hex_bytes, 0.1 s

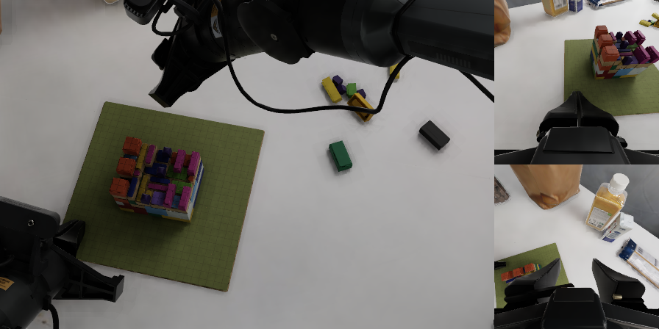R -79 567 387, -45 80 41, 56 -10 82, 57. L -201 674 217, 21 68 70, 96 0 -29, 0. Camera 688, -2 92 40, 100 2 0

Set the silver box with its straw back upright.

8298878317D385B8476BF80280A802800800800FFF
